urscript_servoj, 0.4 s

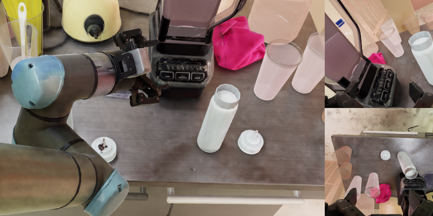R joints 45 -126 111 -96 -71 -42, 377 -369 412, 47 0 -88, -1 100 -1, 87. L joints 45 -69 123 -208 -93 -138, 555 -80 223, 59 -67 -44, -77 -30 -57, 87. Camera -3 0 801, 61 -11 -79, -3 -99 12
servoj([0.7826, -2.2019, 1.9434, -1.6811, -1.2356, -0.7288]) # right
rq_move(1) # right
servoj([0.7871, -1.2077, 2.1431, -3.6268, -1.6285, -2.4159]) # left
rq_move(0) # left

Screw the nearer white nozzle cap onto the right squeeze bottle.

servoj([0.7132, -1.0368, 2.1768, -3.9307, -1.6709, -2.7755]) # left
